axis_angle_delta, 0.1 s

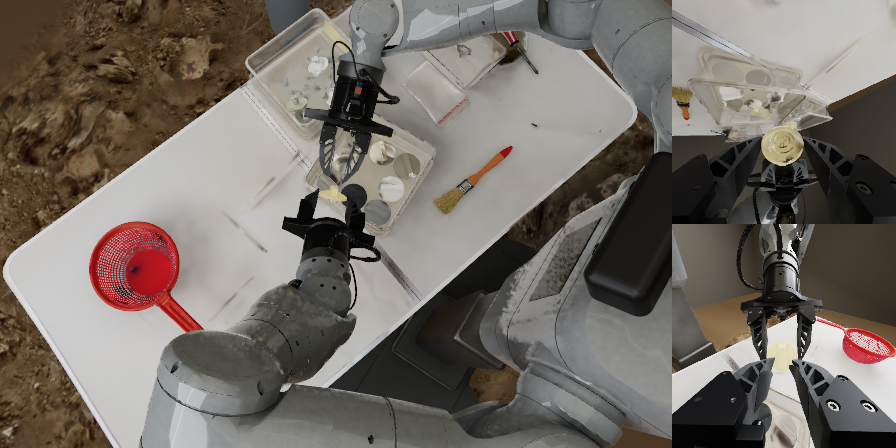R 372 -42 175, -31 85 -42, 92 38 9, 25. L 358 -8 158, 41 -72 -56, 90 40 15, 48. Camera 204 206 1060, 13 -19 -97, -82 -57 0

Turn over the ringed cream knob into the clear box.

right position: -0.4 0.7 -0.5; rotation: 0.25 -0.83 0.49 1.8; gripper: 2.6
left position: 0.0 0.0 0.0; gripper: 3.4
